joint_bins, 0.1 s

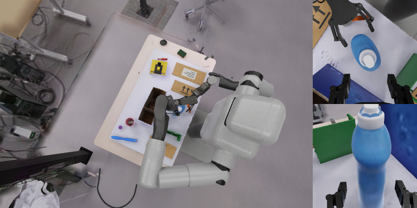R joints -41 22 3 -115 5 -9 55, 223 -72 91, 40 88 -26, 91 -41 0, 72. L joints -97 28 95 -106 -30 22 -78, 264 -13 240, -28 -21 -94, -59 81 0, 56. Camera 313 192 1240, 8 -17 -98, -91 -42 0

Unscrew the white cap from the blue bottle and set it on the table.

130 127 125 129 126 129 127 255 128 128 128 128 128 128 128 196
